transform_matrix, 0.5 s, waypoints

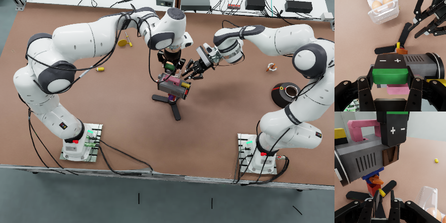R 347 -66 170, -43 78 -45, 87 49 0, 26. L 317 21 299, -5 3 -100, -33 -94 -1, 59. Camera -302 10 1276, 36 1 -93, 6 -100 1
right matrix: -0.216 0.874 -0.435 0.347 0.395 0.485 0.780 -0.066 0.893 -0.003 -0.450 0.170; gripper: 0.026
left matrix: 0.942 -0.333 -0.048 0.317 -0.332 -0.943 0.031 0.021 -0.055 -0.013 -0.998 0.299; gripper: 0.059

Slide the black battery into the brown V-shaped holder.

right matrix: -0.216 0.875 -0.434 0.347 0.395 0.485 0.781 -0.066 0.893 -0.003 -0.450 0.170
left matrix: 0.937 -0.333 -0.103 0.321 -0.329 -0.943 0.049 0.018 -0.113 -0.012 -0.994 0.294; gripper: 0.019
